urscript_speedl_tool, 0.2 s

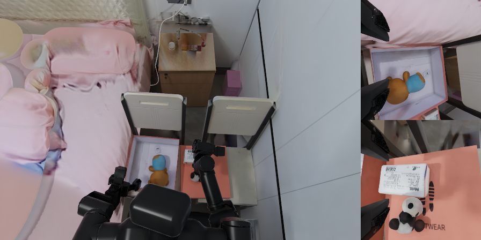R 92 1324 366, -15 98 9, -7 9 -99, 82. L -261 1225 223, 10 83 55, 98 3 -21, 82. Camera 1442, 1 91 41, 100 -1 0

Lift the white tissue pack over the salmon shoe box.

speedl(in_tool([-0.004, 0.006, 0.019, 0.02, 0.01, 0.03]), a=5) # right
rq_move(0) # right
speedl(in_tool([0.000, 0.000, 0.000, 0.00, 0.00, 0.00]), a=5) # left
rq_move(0) # left
